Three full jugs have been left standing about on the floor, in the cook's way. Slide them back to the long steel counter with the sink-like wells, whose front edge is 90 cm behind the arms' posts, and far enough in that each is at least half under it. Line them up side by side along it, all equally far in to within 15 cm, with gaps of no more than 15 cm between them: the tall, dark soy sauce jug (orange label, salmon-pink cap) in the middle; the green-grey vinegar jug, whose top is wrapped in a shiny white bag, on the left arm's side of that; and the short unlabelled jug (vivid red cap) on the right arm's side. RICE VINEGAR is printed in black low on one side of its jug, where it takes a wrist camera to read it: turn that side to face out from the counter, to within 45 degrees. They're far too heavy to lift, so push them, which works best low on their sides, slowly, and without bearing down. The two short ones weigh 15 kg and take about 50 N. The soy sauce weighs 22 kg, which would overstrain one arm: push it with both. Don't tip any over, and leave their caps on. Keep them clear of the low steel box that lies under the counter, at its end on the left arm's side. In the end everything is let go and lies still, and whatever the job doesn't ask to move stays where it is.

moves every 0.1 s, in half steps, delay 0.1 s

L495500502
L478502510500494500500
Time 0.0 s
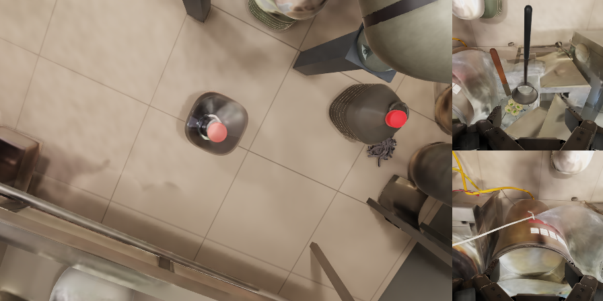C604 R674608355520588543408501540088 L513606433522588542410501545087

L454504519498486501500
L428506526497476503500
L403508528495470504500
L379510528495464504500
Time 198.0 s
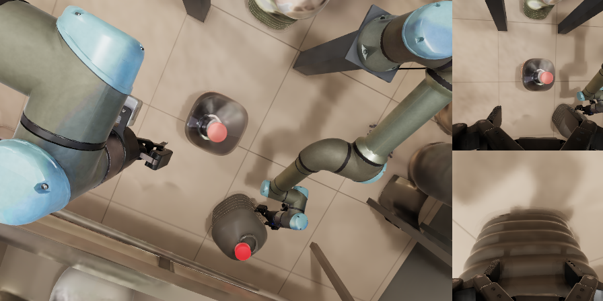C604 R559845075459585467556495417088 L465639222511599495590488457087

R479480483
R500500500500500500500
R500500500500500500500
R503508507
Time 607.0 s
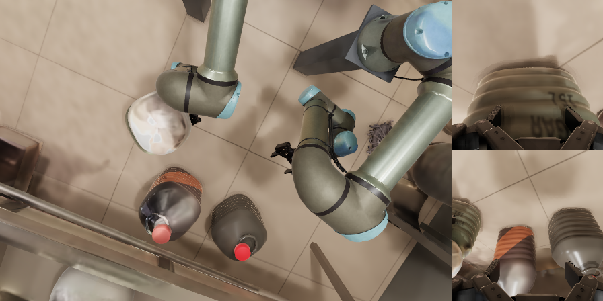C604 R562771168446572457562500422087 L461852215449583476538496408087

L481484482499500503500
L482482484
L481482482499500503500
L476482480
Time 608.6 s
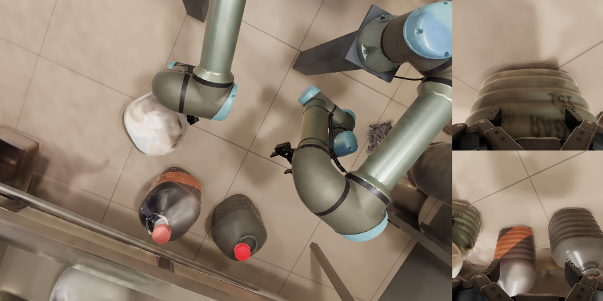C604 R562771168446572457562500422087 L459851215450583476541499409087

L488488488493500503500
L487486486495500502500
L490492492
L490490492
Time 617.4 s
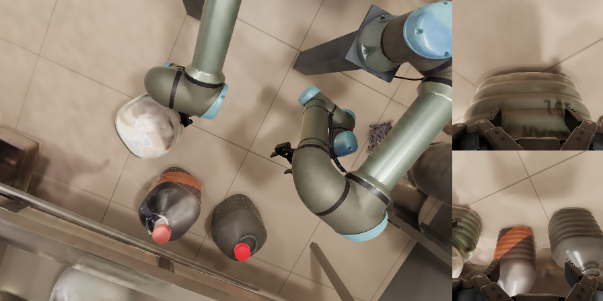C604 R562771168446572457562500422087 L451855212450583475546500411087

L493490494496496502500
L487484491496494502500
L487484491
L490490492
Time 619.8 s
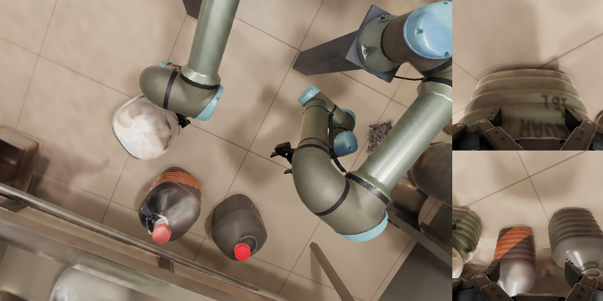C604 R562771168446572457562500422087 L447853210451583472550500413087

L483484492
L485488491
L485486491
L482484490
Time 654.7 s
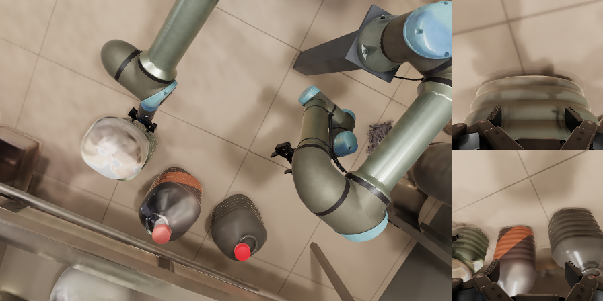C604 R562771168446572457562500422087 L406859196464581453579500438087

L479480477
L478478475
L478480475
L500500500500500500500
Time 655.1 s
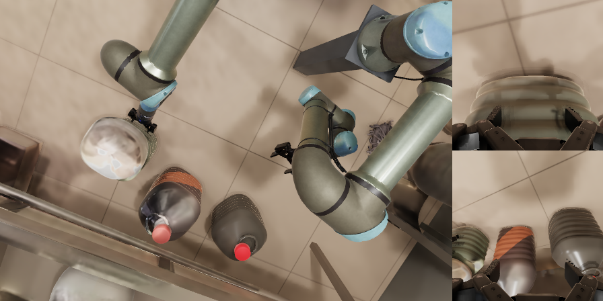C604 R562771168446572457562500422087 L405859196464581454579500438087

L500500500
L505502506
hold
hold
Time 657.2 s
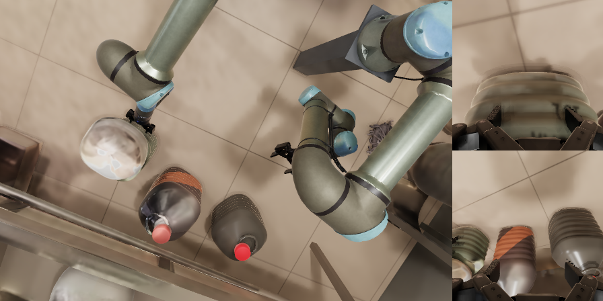C604 R562771168446572457562500422087 L404858195465581453580499440087

L481476478
L479476477
L474472472495500504500
L476474471
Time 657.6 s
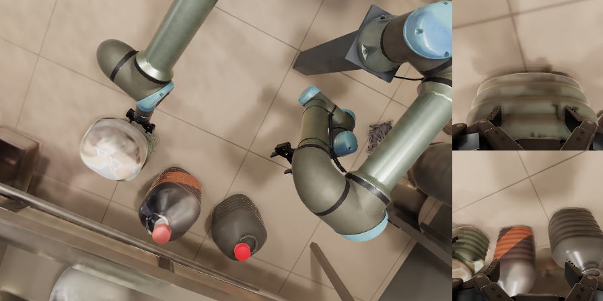C604 R562771168446572457562500422087 L404857195465581453580499440087

L476474471
L476476471
L476474471
L476476471
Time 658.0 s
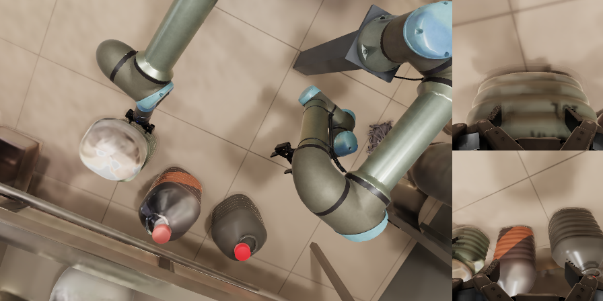C604 R562771168446572457562500422087 L404857195465581453580499440087

L500500500500500500500
L500500500
L506506508
hold
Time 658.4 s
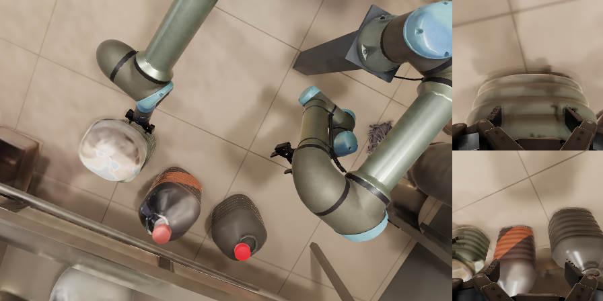C604 R562771168446572457562500422087 L404858195465581453580499440087

hold
L493490494499498503500
L485482487497496503500
L484482485497496503500
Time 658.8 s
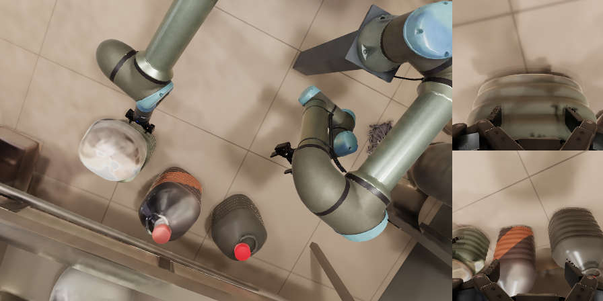C604 R562771168446572457562500422087 L404857195465581453580500440087

L488486488
L492492493
L491490491
L490488492
L489486490
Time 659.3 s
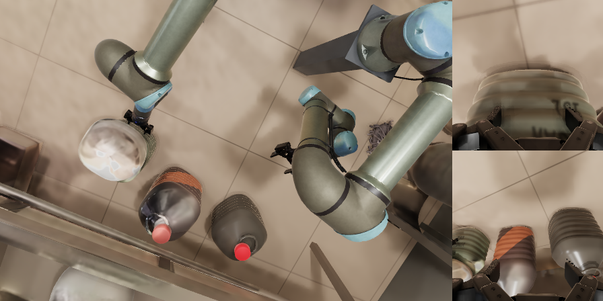C604 R562771168446572457562500422087 L403856194465581452581500441087

L489484490
L488486488
L487484486
L487484486
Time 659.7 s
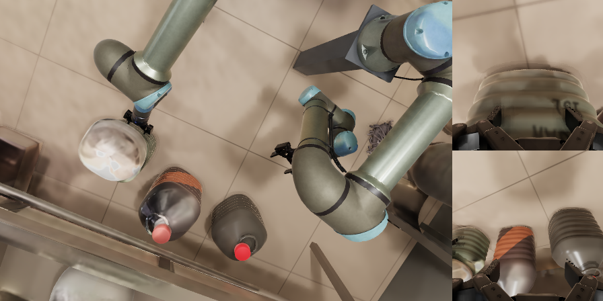C604 R562771168446572457562500422087 L402856194466581452581500441087

L487482486
L486482484
L485482482
L485482482
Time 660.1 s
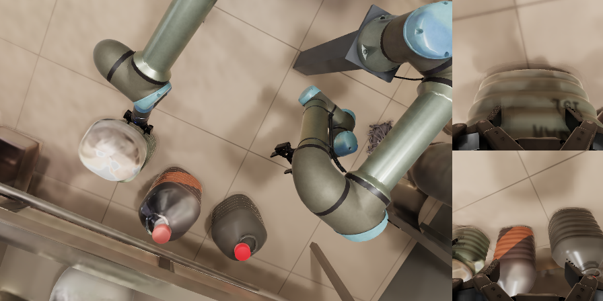C604 R562771168446572457562500422087 L402855194466581453581500441087

L485480482
L485478481
L485478481
L484478479
L482476480
L481476478
L481476478495498504500
L481476478495498504500
L480474474
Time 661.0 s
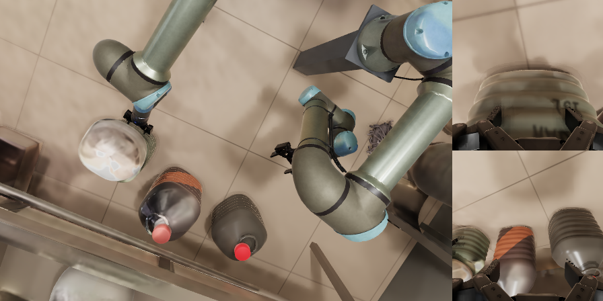C604 R562771168446572457562500422087 L402856195466582453581500442087

L475470469495500504500
L479474472
L500500500500500500500
L500500500
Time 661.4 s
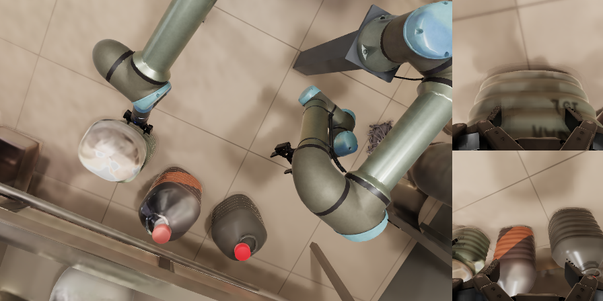C604 R562771168446572457562500422087 L402855194466581453581500441087

L506510504
L504508500
L503506501
L494492492497498503500
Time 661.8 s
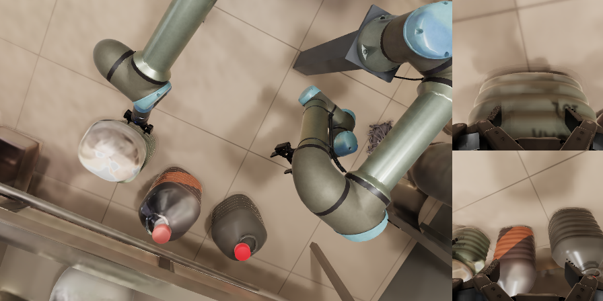C604 R562771168446572457562500422087 L402856195466582453581500442087

L486482484494496505500
L486482484495496504500
L491490491
L490488492
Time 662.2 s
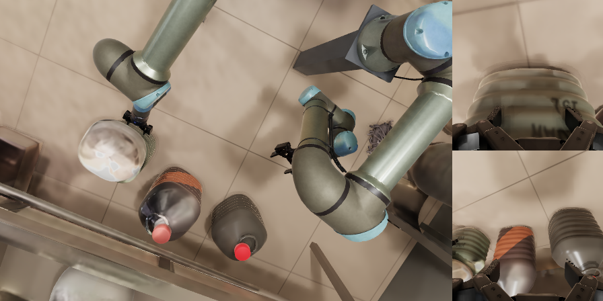C604 R562771168446572457562500422087 L402855194466580451582500443087

L489486490
L489484490
L488484488
L487482486
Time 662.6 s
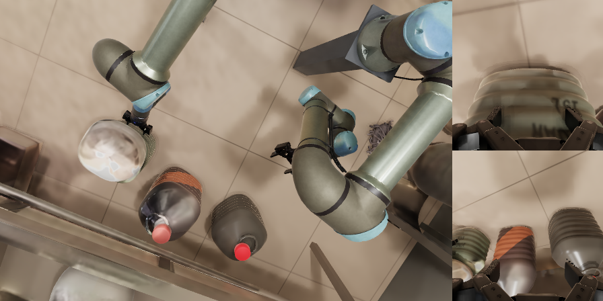C604 R562771168446572457562500422087 L402855194466581451582500443087

L486482484
L484482485
L484480483
L484478483
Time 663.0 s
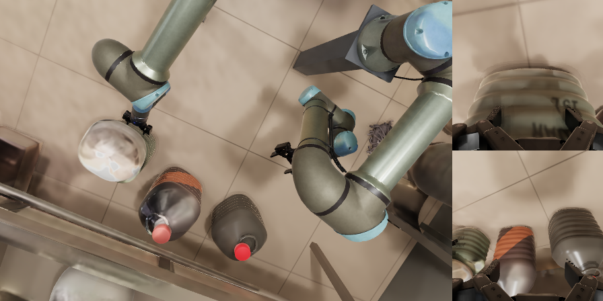C604 R562771168446572457562500422087 L401855194466581452582500443087

L484478483
L483478481
L478474475
L479476477
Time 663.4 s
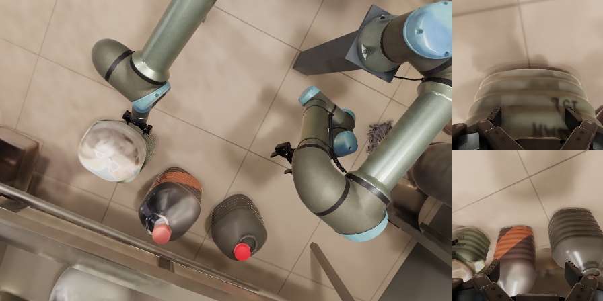C604 R562771168446572457562500422087 L402855195467581452582500443087

L500500500500500500500
L500500500
L504510505
L501508502
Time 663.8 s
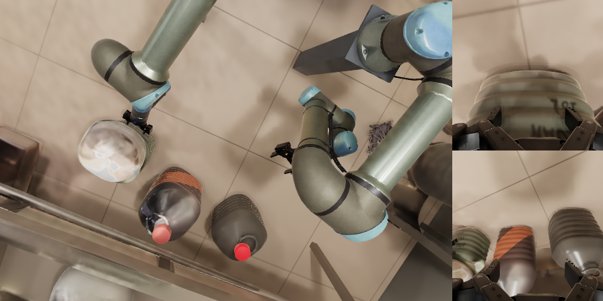C604 R562771168446572457562500422087 L402855194467581452582500443087

L502506504
L493494494496498502500
L486486484495498504500
L486486484
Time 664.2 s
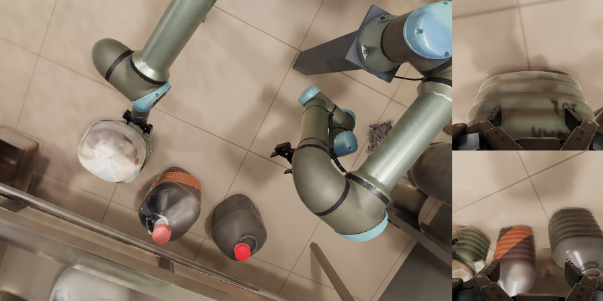C604 R562771168446572457562500422087 L401855194467581451582500443087

L492492493
L492490493
L491488491
L491486489
L491486489
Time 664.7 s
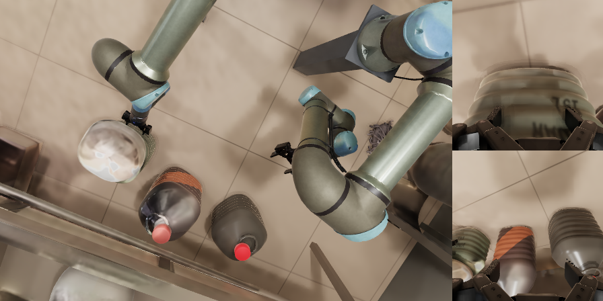C604 R562771168446572457562500422087 L401854194466580451583500444087

L488484488
L487484486
L486482484
L484480485
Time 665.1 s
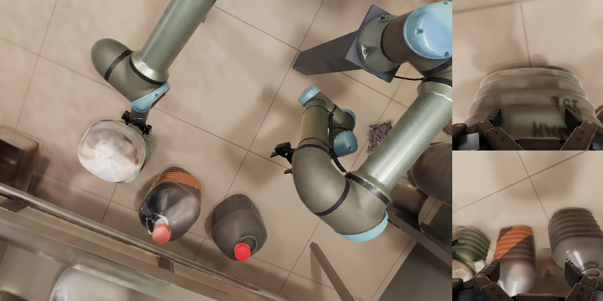C604 R562771168446572457562500422087 L401854194467581451583500444087

L484478485
L484478483
L483478481
L483480481
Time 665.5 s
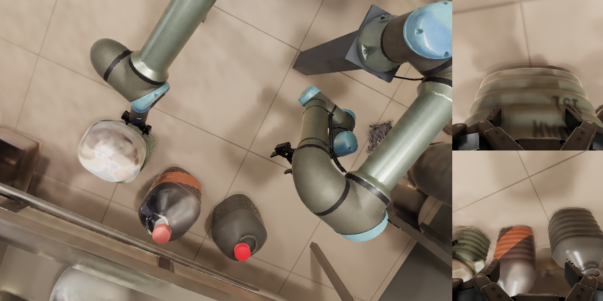C604 R562771168446572457562500422087 L401854194467581452583500444087

L482478480
L482476480
L482476480
L484476479
L481476478
L481474478
L480474476
L480474476495500502500
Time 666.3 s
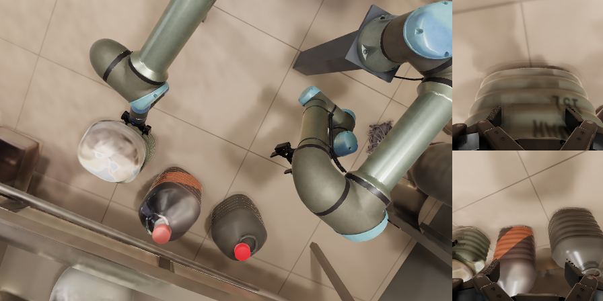C604 R562771168446572457562500422087 L400854193467581452583500443087

L480474476495500502500
L478472470495500504500
L475470469495498504500
L474472468495498504500
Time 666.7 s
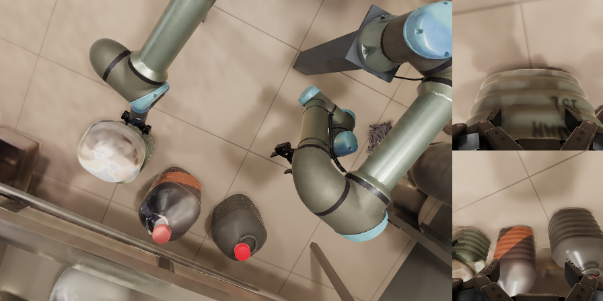C604 R562771168446572457562500422087 L401854194467581452582500443087

L472470467495498504500
L475474469495498504500
L473470470495498504500
L476474471
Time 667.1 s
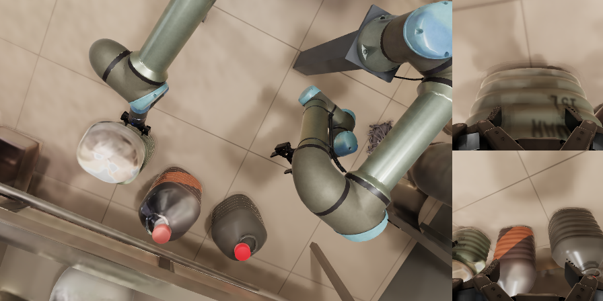C604 R562771168446572457562500422087 L400853193467581452583500444087

L500500500500500500500
L500500500
L502502505
hold
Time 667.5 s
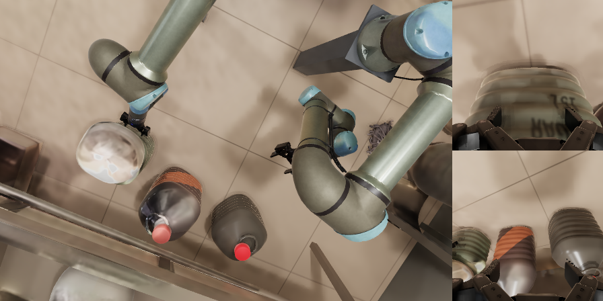C604 R562771168446572457562500422087 L399853192467581452583500444087

hold
L497490493498502501500
L491480484495506502500
L490478483496504502500
L491484484
L490482483
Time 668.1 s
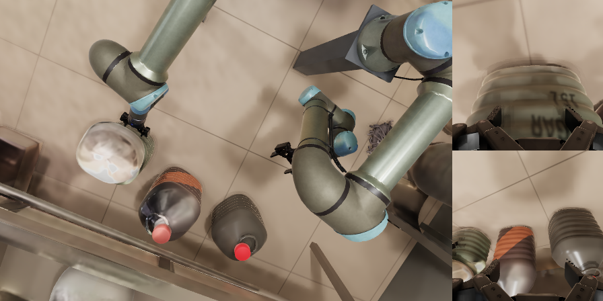C604 R562771168446572457562500422087 L400852192466581451582500442087

L486480480
L491480484
L486478478
L490480483
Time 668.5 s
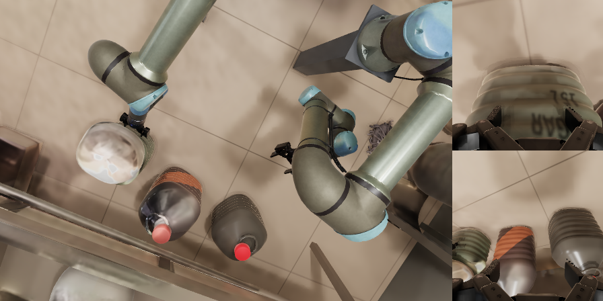C604 R562771168446572457562500422087 L399851191466581452582500442087

L487480482
L487478482
L486478480
L486478480
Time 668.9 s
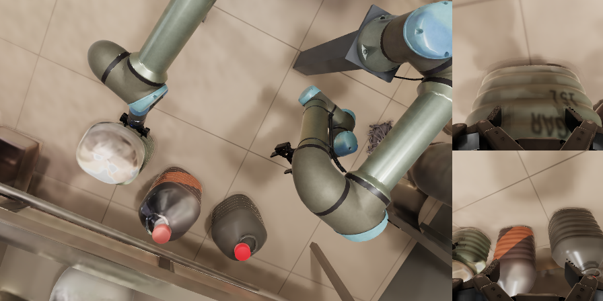C604 R562771168446572457562500422087 L399851191467581452582500442087

L484478479
L484478479
L484476479495500504500
L483476477495500504500
L483474477495500504500
L480474476495500504500
L481476478
L479476479
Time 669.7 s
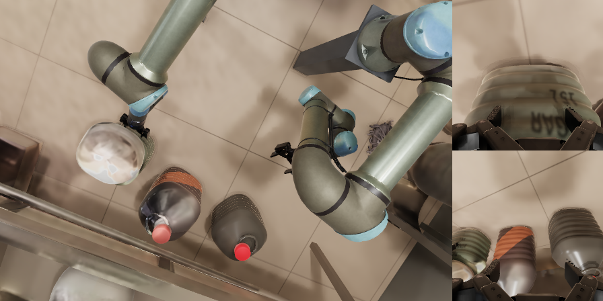C604 R562771168446572457562500422087 L399851191467581452582500443087

L479474479
L479474479
L478474479
L477472478
L477472478495500504500
L476472476495498504500
L474470477495498504500
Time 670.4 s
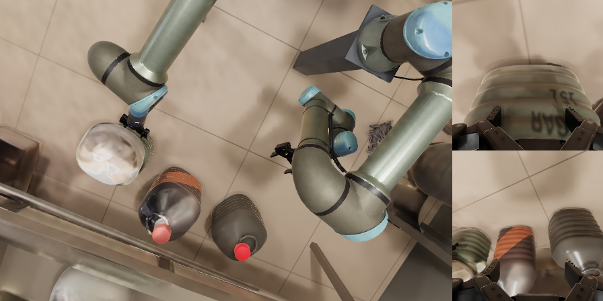C604 R562771168446572457562500422087 L399850190467581452582500443087

L473470475495498504500
L468464468494500505500
L471468469495498504500
L500500500500500500500
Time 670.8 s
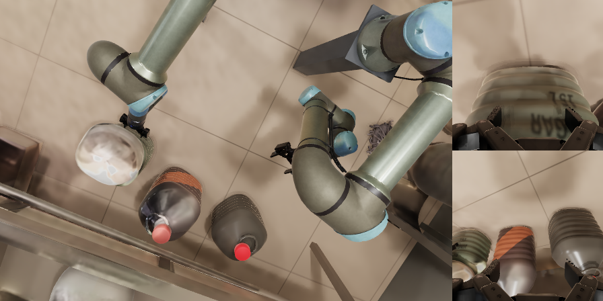C604 R562771168446572457562500422087 L399850191467582452582500443087

L500500500
L505504506
hold
hold
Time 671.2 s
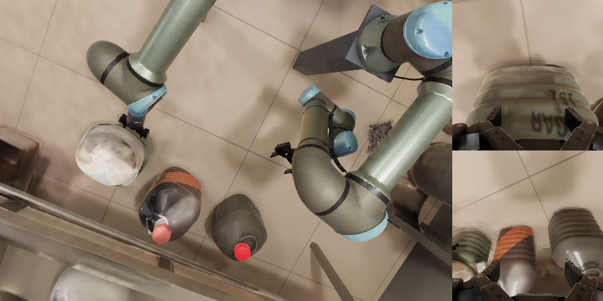C604 R562771168446572457562500422087 L399850190467582452582500443087

L504510505498500501500
L506522508496500502500
L508532507495500504500
L507530506
L505530502
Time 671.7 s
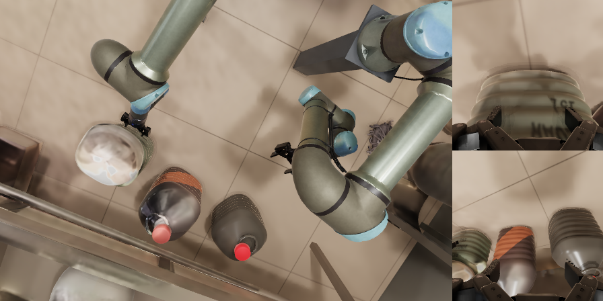C604 R562771168446572457562500422087 L400855192466580450582500443087

L504532500
L504536498
L504530498
L496516491
